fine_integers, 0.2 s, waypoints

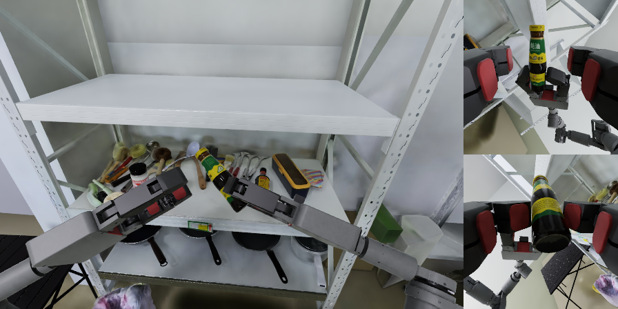R 567 11 282, 42 89 16, 65 -18 -74, 17. L 559 121 288, 48 -83 28, -63 -11 77, 106. Base. Camera 130 0 623, 87 0 -50, 0 -100 1
56665,1060,28202,-14702,-2065,-9575,1740,55892,12142,28809,13543,-796,9911,10600,0,0,0

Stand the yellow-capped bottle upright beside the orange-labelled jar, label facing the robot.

56270,1736,28014,-14599,-2053,-9327,841,56428,11356,28526,13338,-985,9930,10599,0,0,2
